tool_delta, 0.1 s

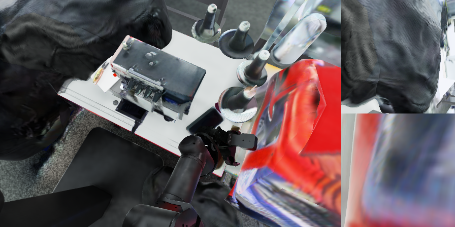R 281 771 74, 69 70 -19, -25 -1 -97, 96. L -549 476 425, 52 57 63, 76 2 -65, 107. Camera 783, 0 96 29, 100 0 0

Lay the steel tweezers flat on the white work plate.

R502497499501500500500
